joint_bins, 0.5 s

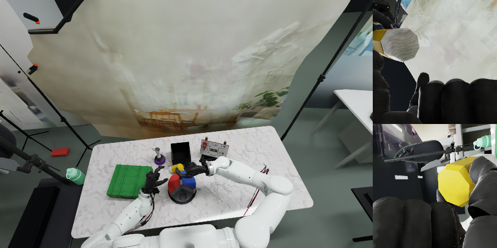R joints -21 -38 -5 -98 -95 21 -58, 399 14 340, 42 80 -42, 49 -59 -64, 42, tips -3 -109 204, -2 -165 202, -9 -122 125, 3 -126 100, 12 -120 79. L joints 78 -41 -34 -91 31 -28 69, 399 108 279, 13 -97 22, 86 22 46, 62, tips -41 102 222, -32 175 205, -22 124 120, -8 125 110, 5 126 101. Camera -46 -7 1296, 62 -4 -78, -10 -99 -3

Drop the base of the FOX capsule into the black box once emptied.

128 128 128 128 128 128 128 75 128 128 128 128 128 128 128 128 128 128 128 128 128 128 128 126 107 128 130 133 144 129 172 128 128 128 128 128 128 128 128 128 128 128 128 128 128 128
